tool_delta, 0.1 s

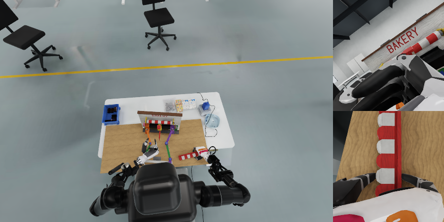R 232 1291 298, -49 87 -10, -24 -3 97, 39, tips -25 115 190, -27 173 197, -32 130 140, -50 131 137, -69 135 136. L -106 1040 345, 3 -18 98, 82 57 8, 48, tips 26 114 192, 27 179 197, 33 132 138, 50 134 137, 68 137 134. Camera 1314, 0 87 49, 100 0 0

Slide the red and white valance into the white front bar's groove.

R506501487500500500461 L500500500500500500506t500500500i500499500
